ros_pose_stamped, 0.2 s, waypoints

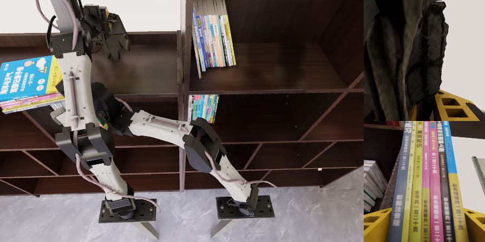R 302 388 42, 49 87 0, -7 4 100, 64. L 501 250 184, 95 -20 -23, 24 1 97, 10. Camera -166 19 549, 56 -1 -83, -3 -100 0
right_pose: {position: {x: 0.3019, y: 0.3884, z: 0.0419}, orientation: {x: 0.153, y: 0.692, z: 0.674, w: 0.207}}
right_gripper: {position: 0.0638}
left_pose: {position: {x: 0.5014, y: 0.2499, z: 0.1842}, orientation: {x: 0.594, y: 0.513, z: 0.374, w: 0.495}}
left_gripper: {position: 0.0104}

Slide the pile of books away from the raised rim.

right_pose: {position: {x: 0.3059, y: 0.4104, z: 0.0348}, orientation: {x: 0.173, y: 0.685, z: 0.674, w: 0.216}}
right_gripper: {position: 0.0527}
left_pose: {position: {x: 0.5013, y: 0.2499, z: 0.1840}, orientation: {x: 0.594, y: 0.513, z: 0.374, w: 0.494}}
left_gripper: {position: 0.0051}
